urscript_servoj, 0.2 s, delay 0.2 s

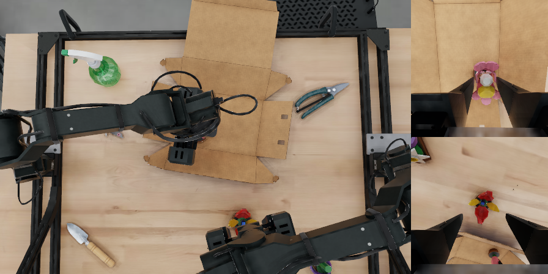R joints 22 121 103 -72 0 -83, -151 -83 111, 0 0 -100, -26 97 0, 79. L joints 15 117 83 -44 6 22, 90 47 61, -5 -23 -97, -99 14 2, 40. Camera -1 -3 847, 9 2 -100, 0 -100 -2
servoj([0.3861, 2.1142, 1.7978, -1.2565, 0.0044, -1.4421]) # right
rq_move(2) # right
servoj([0.2599, 2.0337, 1.4449, -0.7746, 0.0973, 0.3805]) # left
rq_move(129) # left

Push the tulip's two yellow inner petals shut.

servoj([0.3847, 2.1559, 1.6554, -1.0710, 0.0026, -1.4193]) # right
rq_move(1) # right
rq_move(130) # left
